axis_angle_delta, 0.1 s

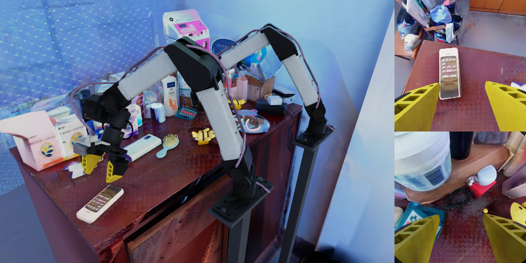R 453 -99 46, 51 -41 -76, -56 -83 6, 75. L 306 505 67, -16 62 -77, 97 24 -2, 76. Camera -322 770 564, 60 -63 -50, -73 -69 0

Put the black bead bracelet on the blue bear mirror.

right position: 1.4 0.0 1.1; rotation: -0.02 -0.95 -0.32 4.7; gripper: 7.6
left position: -0.9 2.3 0.2; rotation: 0.79 0.18 0.58 3.5; gripper: 7.6
